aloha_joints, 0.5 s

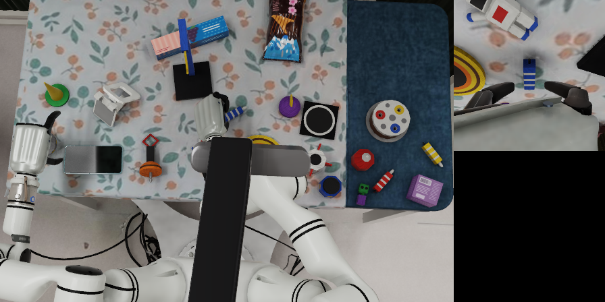R joints 107 -118 6 -74 18 79 -78, 439 14 52, 26 -41 -87, 84 54 0, 37, tips -4 73 130, -2 131 137, -12 91 82, -30 90 78, -49 95 76. L joints -8 -67 0 -90 86 83 9, 350 408 132, 44 -40 -80, 88 1 48, 105, tips 14 36 132, 14 156 141, 22 87 83, 39 88 76, 57 95 71. Camera 70 -19 1449, 20 1 -98, 5 -100 0
[-0.134, -1.172, 0.008, -1.564, 1.495, 1.440, 0.152, 1.00, 0.014, 0.036, 0.132, 0.014, 0.156, 0.141, 0.022, 0.087, 0.083, 0.039, 0.088, 0.076, 0.057, 0.095, 0.071, 1.865, -2.052, 0.108, -1.297, 0.319, 1.385, -1.362, 0.35, -0.004, 0.073, 0.130, -0.002, 0.131, 0.137, -0.012, 0.091, 0.082, -0.030, 0.090, 0.078, -0.049, 0.095, 0.076]

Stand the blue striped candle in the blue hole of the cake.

[-0.134, -1.172, 0.008, -1.564, 1.495, 1.440, 0.152, 1.00, 0.014, 0.036, 0.132, 0.014, 0.156, 0.141, 0.022, 0.087, 0.083, 0.039, 0.088, 0.076, 0.057, 0.095, 0.071, 1.844, -2.085, 0.079, -1.254, 0.294, 1.372, -1.351, 0.33, -0.004, 0.073, 0.130, -0.002, 0.131, 0.137, -0.012, 0.091, 0.082, -0.030, 0.090, 0.078, -0.049, 0.095, 0.076]
